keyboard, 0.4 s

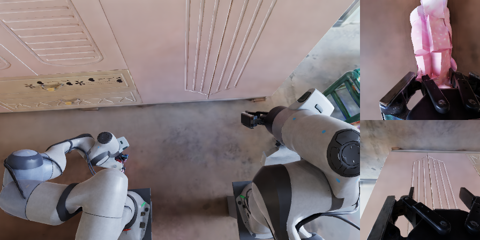R 234 639 232, -4 86 50, -100 0 -8, 88. L -380 1424 213, -3 99 -17, -98 0 17, 39. Camera 1445, -1 95 31, 100 1 0

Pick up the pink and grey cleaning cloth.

L> a27 r8 s16 k1 q16 l1 x39
